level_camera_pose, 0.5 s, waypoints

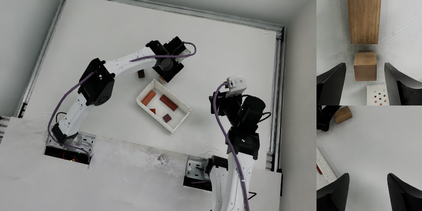R 227 794 256, -22 48 85, 97 1 24, 52. L 34 966 411, 22 96 18, 69 -2 -72, 51. Camera 998, 0 96 27, 100 0 0
R557698314478548585597501524052 L509741353522596518569498428051

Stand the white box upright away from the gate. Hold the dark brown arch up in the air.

R543698318461548579590501543052 L508726353522596519569498428051
